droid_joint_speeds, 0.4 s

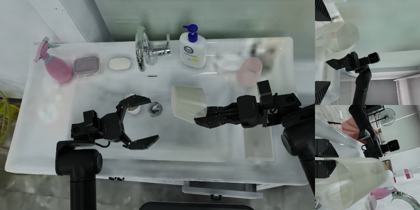R joints -12 -27 14 -104 -22 31 77, 396 -7 90, -10 97 -21, 97 5 -24, 4. L joints 4 15 11 -109 17 9 -81, 389 109 132, 25 -97 1, -97 -25 -7, 108. Camera 153 5 866, 35 14 -93, 5 -99 -14

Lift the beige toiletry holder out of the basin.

[-0.01, 0.01, 0.00, 0.01, 0.01, 0.01, 0.02, 1.00, 0.00, 0.00, 0.00, 0.00, 0.00, 0.00, 0.00, 0.00]
